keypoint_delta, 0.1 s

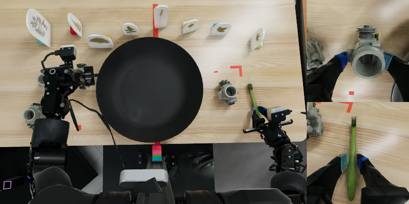R 362 830 74, -17 60 78, 98 1 21, 14. L -262 795 181, -2 97 23, 100 0 9, 59. Camera 850, -1 99 12, 100 1 0

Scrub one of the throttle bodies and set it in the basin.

R502461502512496505485495500 L497460503455499501537499508
